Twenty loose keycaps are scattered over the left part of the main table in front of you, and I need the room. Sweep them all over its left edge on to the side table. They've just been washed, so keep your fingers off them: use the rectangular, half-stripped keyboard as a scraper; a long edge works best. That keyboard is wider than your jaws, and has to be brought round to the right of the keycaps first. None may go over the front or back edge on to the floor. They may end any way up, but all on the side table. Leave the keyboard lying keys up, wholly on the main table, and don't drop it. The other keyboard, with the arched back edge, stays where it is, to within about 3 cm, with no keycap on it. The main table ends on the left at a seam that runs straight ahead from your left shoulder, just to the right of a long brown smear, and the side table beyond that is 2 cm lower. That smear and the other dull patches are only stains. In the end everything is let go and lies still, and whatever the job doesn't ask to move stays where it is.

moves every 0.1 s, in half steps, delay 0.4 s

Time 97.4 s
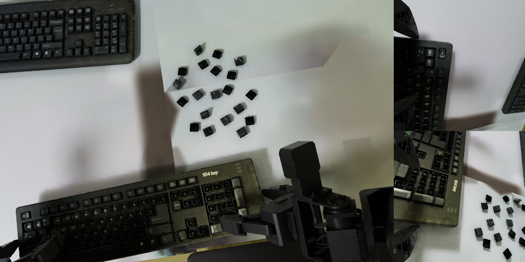C575 R506709271448581528583540539093e616643220 L414709257519579558592466517093e443612162

R586486556500492502500 L653492506507494491500
R582488559500488502500 L653492504507492491500
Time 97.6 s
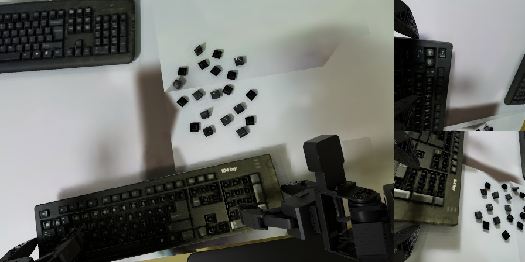C575 R516709274449582527584539538093e624641222 L426709258519579559592465516093e448614158

R574488568500484502500 L654492502505488491500
R570490570498482500500e532472552 L654490502505484491500
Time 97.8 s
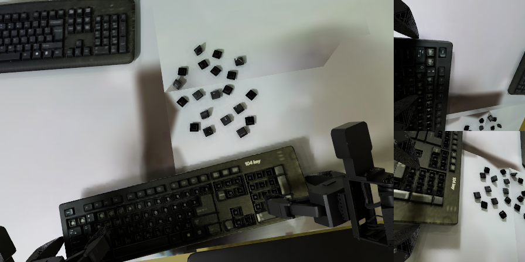C575 R528710279451583526584537539093e631638224 L438709258518578560592465518093e455615154

R561490574500480500500e521472558 L654488502507482491500
R555490577500480502500 L654488502507480491500e578478468
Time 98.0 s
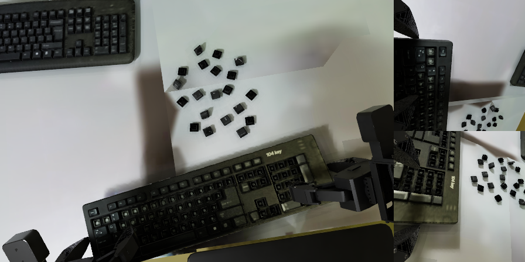C575 R538710286451583525583537543093e638635229 L450709257516577562591465521093e463616150

R549492576500476502500 L656488502507478491500e567474472
R543494574500474500500 L658490498505478491500
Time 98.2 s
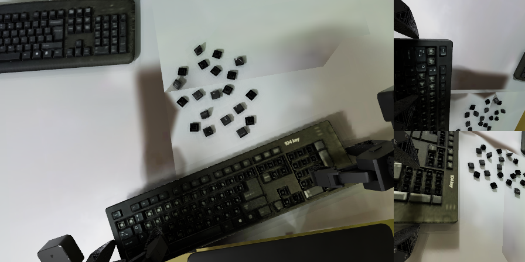C575 R547710293451585521581535548093e642632234 L462709257512577563590465526093e473617146

R533498572500472500500 L656492498505476491500
R526500569500472500500 L651490503507474491500e577488498
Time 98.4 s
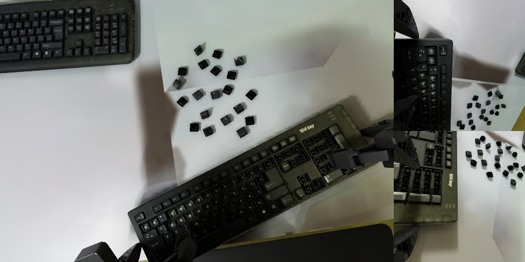C575 R554710301450585518578534553093e644628241 L474709257506575566588465533093e482615143

R514504553498474500500 L635496505505476491500e538502506
R506506541498478502500 L621502505504484490500
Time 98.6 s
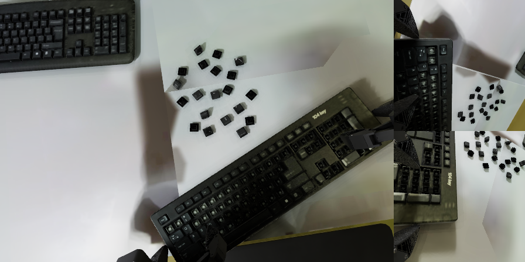C575 R561710310450585514573533560093e645624249 L486709255500575567585465540093e490613141

R492508525497482504500 L590502510505488493500
R488510510497486504500 L571502513505490495500e503524519
